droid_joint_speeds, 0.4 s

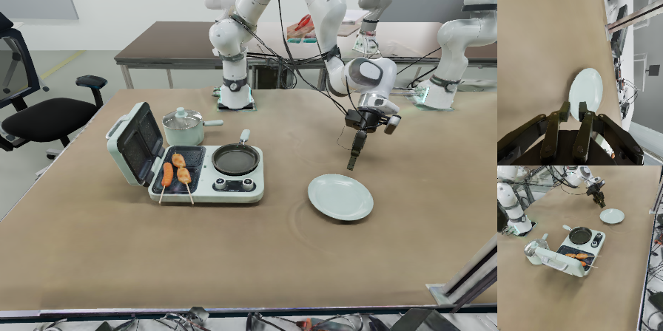R joints 52 39 -8 -101 -60 133 32, 584 395 67, 61 -35 -71, 62 -34 71, 19. Camera 1247 35 619, -77 2 -64, 2 100 0

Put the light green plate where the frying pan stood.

[0.00, 0.08, 0.00, 0.03, -0.03, 0.03, 0.05, 0.70]
